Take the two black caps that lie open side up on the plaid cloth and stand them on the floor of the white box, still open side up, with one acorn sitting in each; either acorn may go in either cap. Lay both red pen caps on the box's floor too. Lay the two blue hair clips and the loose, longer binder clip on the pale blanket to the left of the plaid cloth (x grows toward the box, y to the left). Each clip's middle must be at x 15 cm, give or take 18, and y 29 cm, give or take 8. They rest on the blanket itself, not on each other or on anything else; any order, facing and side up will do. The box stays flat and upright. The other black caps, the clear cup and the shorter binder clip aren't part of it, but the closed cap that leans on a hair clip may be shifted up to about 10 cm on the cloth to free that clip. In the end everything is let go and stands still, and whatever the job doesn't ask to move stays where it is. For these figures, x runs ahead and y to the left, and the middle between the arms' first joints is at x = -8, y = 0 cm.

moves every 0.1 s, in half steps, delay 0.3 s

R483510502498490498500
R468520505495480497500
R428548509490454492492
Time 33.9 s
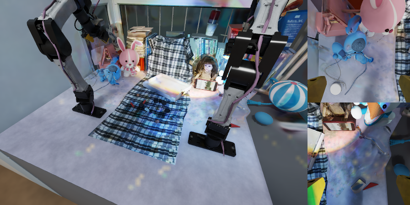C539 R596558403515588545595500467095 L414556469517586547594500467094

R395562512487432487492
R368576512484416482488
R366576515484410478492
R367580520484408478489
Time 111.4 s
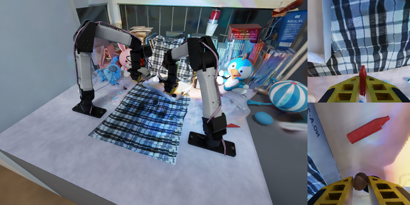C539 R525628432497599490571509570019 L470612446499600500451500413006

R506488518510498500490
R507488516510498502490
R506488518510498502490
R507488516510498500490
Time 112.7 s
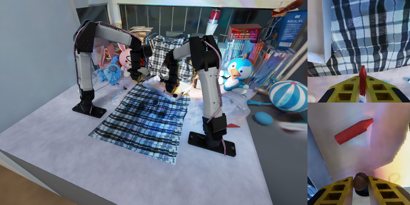C539 R527627435497600497571504571019 L470612446499600500451500413006

hold
hold
hold
hold
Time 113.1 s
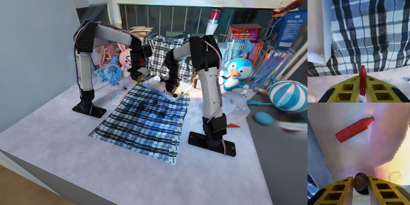C539 R527627434498600496571504571019 L470612446499600500451500413006

hold
R498486502
R498474502
R500460502
R499450504502498502490
R502458500498488498490
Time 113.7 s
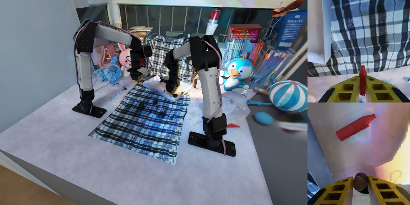C539 R527627434498600495571505571019 L470612446499600500451500413006

R504472499495480493490
R507486495492472490490
R514498493491468486490
R514508491489466483490
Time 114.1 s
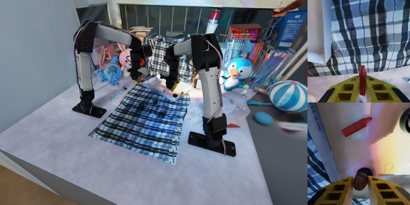C539 R527620434498600496569504572019 L470612446499600500451500413006

R514514491488464481490
R512518492486462480490
R510522492486462480490
R512524492486466480490
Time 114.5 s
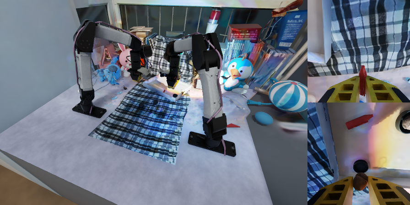C539 R528616434502600496559502580019 L470612446499600500451500413006

R512524492485468482490
R509522496489478485490
R505524495490486490490
R503526495492490492490
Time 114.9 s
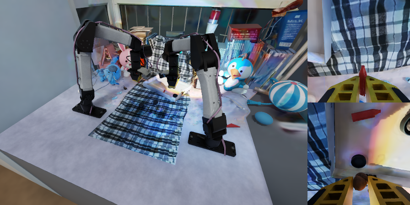C539 R529615434509599494546501589019 L470612446499600500451500413006

R501526496492494492490
R501526496491494494490
R501526496491496494490
R500522498493496494490
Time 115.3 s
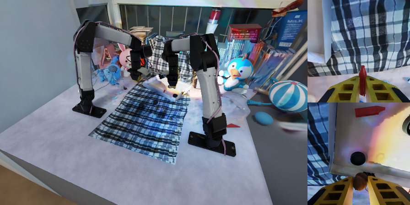C539 R530615434512599493541502591019 L470612446499600500451500413006

R500514500
R500502502
hold
hold
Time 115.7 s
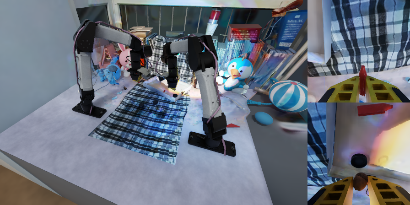C539 R530618433514598490539504592019 L470612446499600500451500413006

hold
hold
hold
R503514497
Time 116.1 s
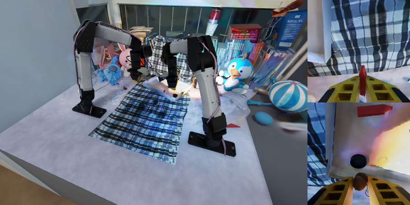C539 R530618433515598490538504592019 L470612446499600500451500413006

R506530493
R508542492
R508548493
R505538503
R505532507507502504490
R504520509505502503490
R503512507505502503490
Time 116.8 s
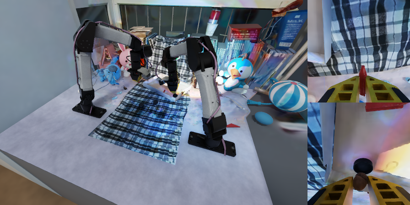C539 R531624431516598487538506592019 L470612446499600500451500413006

R503504507
R503504505
R504504501
R504502501
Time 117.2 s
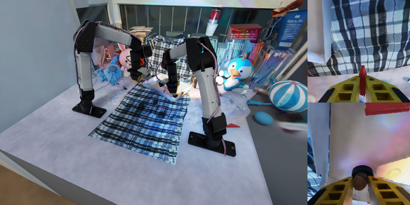C539 R531626431516598489538505592019 L470612446499600500451500413006

hold
R502496502
R503496503
R503496503
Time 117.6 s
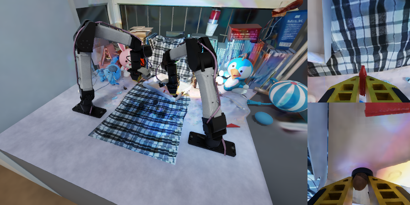C539 R531627431515598489538504593019 L470612446499600500451500413006

R503494503
R502494502
R502494502
R500494502
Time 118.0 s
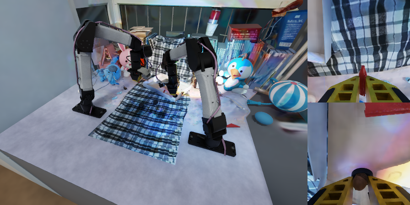C539 R531628431515598489538504593019 L470612446499600500451500413006

R500494500
R498496500
R498496500
hold
hold
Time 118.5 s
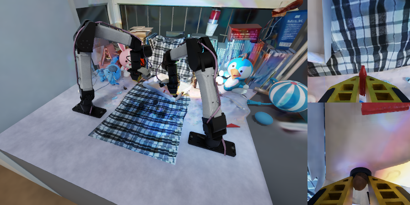C539 R531628432515598490538504592019 L470612446499600500451500413006

hold
R498498500500500500514
R498498500500500500511
R500498500500500500508
hold
